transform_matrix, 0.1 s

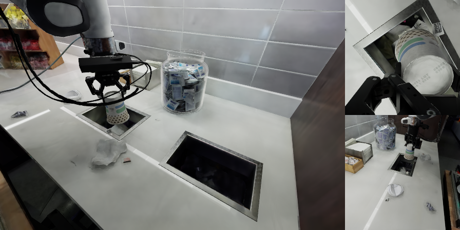R 492 -129 113, -1 0 -100, -84 54 1, 66. Camera 231 -575 399, 67 44 -60, 57 -82 3
matrix: -0.537 -0.843 -0.009 0.492 -0.843 0.537 -0.002 -0.129 0.006 0.007 -1.000 0.113; gripper: 0.066

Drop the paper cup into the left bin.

matrix: -0.559 -0.829 -0.002 0.517 -0.829 0.559 0.004 -0.130 -0.002 0.004 -1.000 0.084; gripper: 0.065
